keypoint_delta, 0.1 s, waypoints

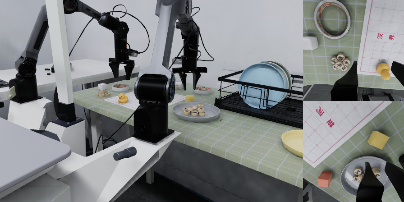R 158 285 1085, 0 100 -1, 99 0 13, 36. L -138 274 1244, 1 100 -1, 79 -1 -61, 69. Camera 372, 0 30 95, 100 0 0

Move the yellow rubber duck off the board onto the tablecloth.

R493494462510501493494500516 L514503436499500504505501497
